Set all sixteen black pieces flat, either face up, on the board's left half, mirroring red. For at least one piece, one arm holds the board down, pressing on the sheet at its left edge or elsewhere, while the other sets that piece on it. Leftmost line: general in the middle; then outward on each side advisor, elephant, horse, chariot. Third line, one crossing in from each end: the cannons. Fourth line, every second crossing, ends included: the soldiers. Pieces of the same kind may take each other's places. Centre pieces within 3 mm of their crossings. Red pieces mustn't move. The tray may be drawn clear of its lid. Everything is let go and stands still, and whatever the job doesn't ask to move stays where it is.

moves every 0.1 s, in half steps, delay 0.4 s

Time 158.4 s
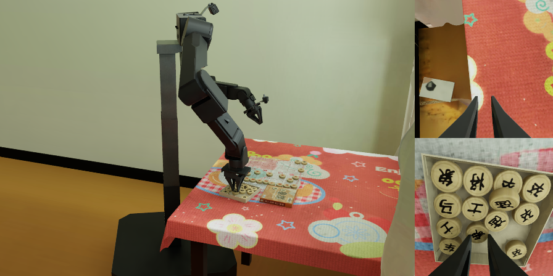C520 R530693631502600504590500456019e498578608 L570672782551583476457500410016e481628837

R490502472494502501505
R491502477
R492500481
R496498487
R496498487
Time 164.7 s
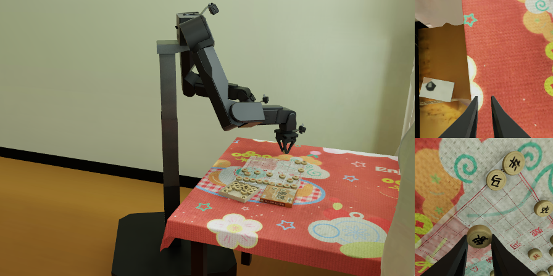C520 R591683710502600502545501411027e530620658 L570672782551583476457500410016e481628837

R509524495
R506512499
R498510498
R492510497
R492510499
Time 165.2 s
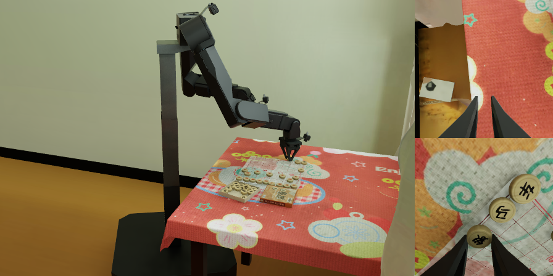C520 R596694712501600500538500408027e536621666 L570672782551583476457500410016e481628837

R492508499
R492508499
R494506499
R496506499
R496504499
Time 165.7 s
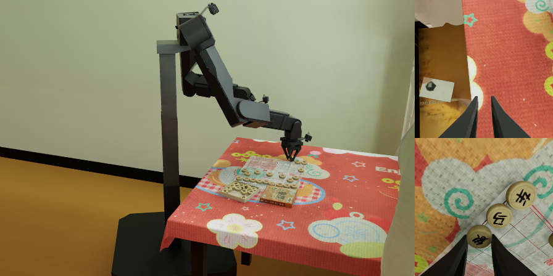C520 R597694712501600500538500408027e537620667 L570672782551583476457500410016e481628837

R496502499
hold
hold
R502500498
R507500495498502498500
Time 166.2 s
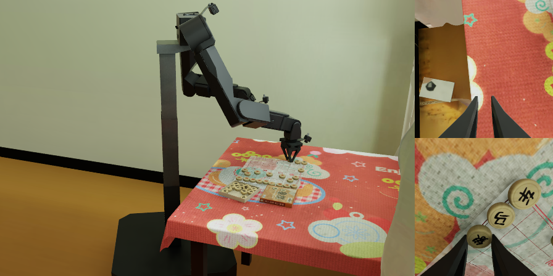C520 R597695712500600500539500408027e537620668 L570672782551583476457500410016e481628837

R505502495
R504502497
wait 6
R504498499
hold
hold
hold
hold
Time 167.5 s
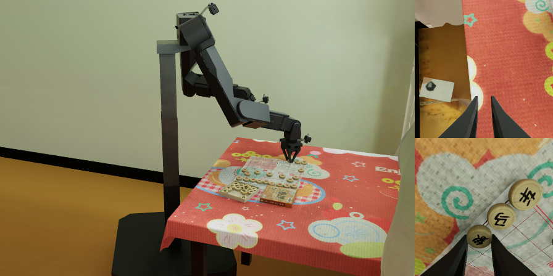C520 R597695712500600499539499408027e537620668 L570672782551583476457500410016e481628837

R500500500500500500516 L499504480504506502500
R500500500500500500516 L497508461505514505500
R498490498500500500512 L495514417509528505500
R499482496 L498520389513536508500
R497456492 L498524361517546512500
R495436489 L495528354521552513500
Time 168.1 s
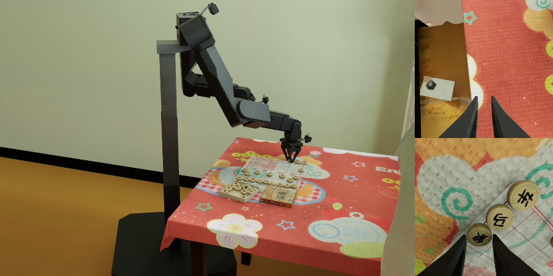C520 R597695712500600499539499408036e538620668 L569673780549584476456500410016e482628836

R465446445501496496500 L494530358524558515500
R431468408e436482385 L493532366526560516500
R398494374500490502500e415472362 L497530383526556516500
R395500367498480500500 L498530395526556516500
R395498379500474500500 L495534417522550515500
